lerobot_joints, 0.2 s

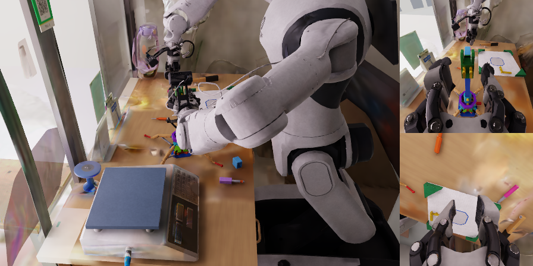R joints 30 -44 -57 -79 25 -11 48, 464 -347 140, 7 16 -98, 46 -88 -11, 35. L joints 3 -39 33 -105 28 -7 39, 379 20 277, 29 -96 0, -96 -29 0, 47. Camera 245 1013 825, 6 -81 -58, -100 -7 0
{"right_j1.pos": 30.0, "right_j2.pos": -43.7, "right_j3.pos": -57.4, "right_j4.pos": -79.0, "right_j5.pos": 24.8, "right_j6.pos": -10.9, "right_j7.pos": 48.0, "right_grip.pos": 29, "left_j1.pos": 2.9, "left_j2.pos": -39.0, "left_j3.pos": 32.8, "left_j4.pos": -105.2, "left_j5.pos": 27.9, "left_j6.pos": -7.2, "left_j7.pos": 39.4, "left_grip.pos": 39}

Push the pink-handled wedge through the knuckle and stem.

{"right_j1.pos": 26.9, "right_j2.pos": -43.5, "right_j3.pos": -57.8, "right_j4.pos": -74.6, "right_j5.pos": 26.3, "right_j6.pos": -9.0, "right_j7.pos": 46.8, "right_grip.pos": 29, "left_j1.pos": 2.9, "left_j2.pos": -39.0, "left_j3.pos": 32.8, "left_j4.pos": -105.2, "left_j5.pos": 27.9, "left_j6.pos": -7.2, "left_j7.pos": 39.4, "left_grip.pos": 38}
